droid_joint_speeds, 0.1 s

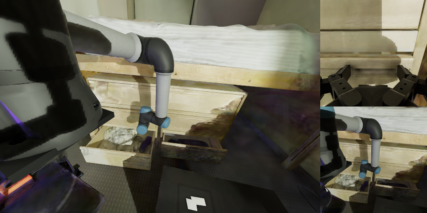R joints -186 7 80 -74 66 175, 666 165 -718, 93 31 -19, 31 -95 0, 85. Camera -62 -218 -172, 82 31 -48, 39 -92 7

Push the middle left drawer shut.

[0.02, 0.03, -0.10, 0.01, 0.02, 0.03, 0.00]
